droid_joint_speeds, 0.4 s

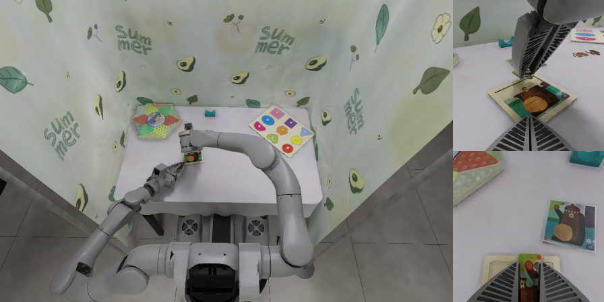R joints 24 3 -116 -74 166 -16 -57, 613 151 43, 50 8 -86, 17 -98 1, 22. L joints 123 61 -21 -133 -59 25 -2, 518 203 19, 78 -46 -42, -51 -86 0, 0. Camera -153 -44 1177, 55 2 -84, 2 -100 -1

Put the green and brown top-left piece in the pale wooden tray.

[-0.13, 0.23, 0.06, 0.24, -0.02, 0.00, -0.07, 0.85, 0.00, 0.00, 0.00, 0.00, 0.00, 0.00, 0.00, 1.00]
